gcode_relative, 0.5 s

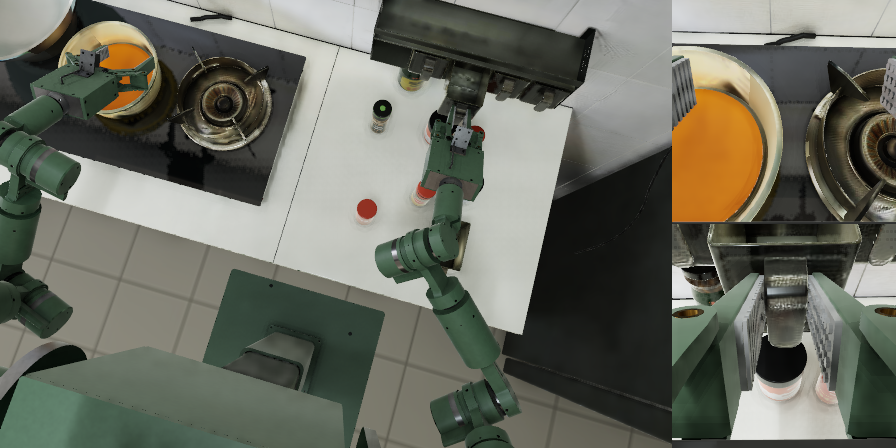R 681 -232 246, 82 -1 -57, -1 -100 1, 21. L 619 415 258, 76 -1 -65, 1 -100 3, 85. Base. Camera 275 -100 1135, 15 4 -99, 27 -96 0

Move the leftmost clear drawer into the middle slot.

T1 G91 G1 X49.3 Y0.3 Z2.0 A0.0 B0.5 C0.0 S9.4
